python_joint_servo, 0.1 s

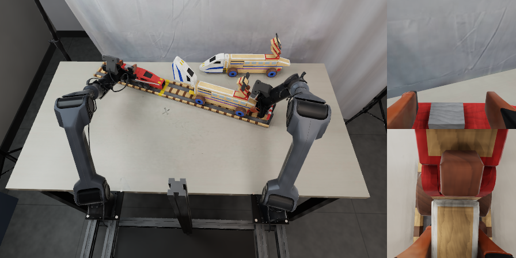R joints -20 122 -79 38 57 -106, 418 -278 56, 17 48 -86, 94 -33 0, 31. L joints 7 133 -83 51 -38 -36, 608 295 108, 91 -32 -27, -34 -94 0, 66. Camera -192 -49 903, 50 3 -86, 3 -100 -2
right.servo_j([-0.351, 2.132, -1.373, 0.668, 0.989, -1.856])
right.gripper.move(0.031)
left.servo_j([0.127, 2.325, -1.452, 0.886, -0.661, -0.632])
left.gripper.move(0.066)

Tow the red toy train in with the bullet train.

right.servo_j([-0.374, 2.130, -1.373, 0.646, 0.996, -1.869])
right.gripper.move(0.017)
left.servo_j([0.134, 2.293, -1.444, 0.894, -0.648, -0.643])
left.gripper.move(0.068)
